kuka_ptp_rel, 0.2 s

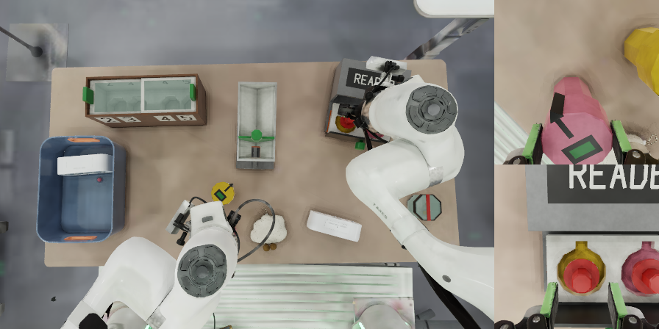R joints 3 13 11 -112 -12 137 34, 641 -280 106, 23 -5 -97, -21 -98 0, 44. L joints -8 -10 -36 -135 -7 127 -97, 338 70 93, 0 0 -100, 86 -52 0, 60. Camera 457 -1 845, 8 1 -100, -2 -100 -1

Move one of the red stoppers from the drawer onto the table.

R: PTP_REL {A1 0.21, A2 1.16, A3 -0.30, A4 -0.94, A5 -0.66, A6 2.09, A7 0.62}
R: GRIP(44.5)
L: PTP_REL {A1 0.01, A2 0.05, A3 0.03, A4 0.08, A5 -0.03, A6 -0.13, A7 0.05}
L: GRIP(20.2)
